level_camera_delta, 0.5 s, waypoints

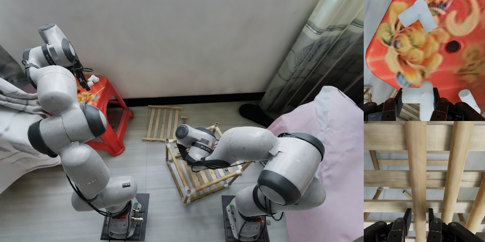R 142 1051 468, 37 92 15, -37 0 93, 30. L -522 806 749, 7 100 0, -47 3 88, 48. Camera 1345, 1 84 54, 100 -2 0

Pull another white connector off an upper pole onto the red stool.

R500500500500501501501 L485519508500499506460
